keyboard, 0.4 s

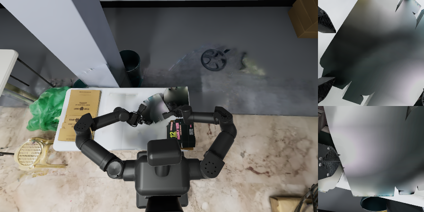R 67 1228 456, -38 75 54, -31 -65 69, 0. L -124 1238 299, 31 94 14, 84 -20 -51, 84. Camera 1314, 0 94 33, 100 0 0

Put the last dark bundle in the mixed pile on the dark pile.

R> d55 w17 e7 L> d43 r2 w35 i2 e6 l3 x2
